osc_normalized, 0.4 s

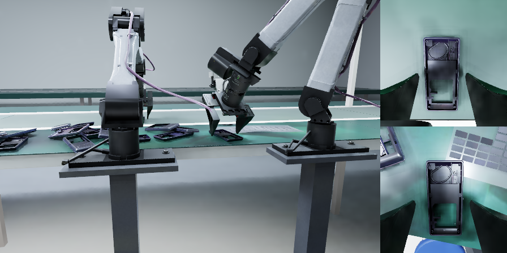R 209 -54 28, 61 15 -78, 22 -97 -1, 87. L 569 224 23, 62 0 -78, 0 -100 0, 76. Camera -536 176 192, 97 -16 -20, -16 -99 0

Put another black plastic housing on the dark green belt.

[-0.009, 0.004, 0.001, -0.004, -0.002, 0.005, -1.00, 0.000, 0.000, 0.000, 0.000, 0.000, 0.000, -0.75]
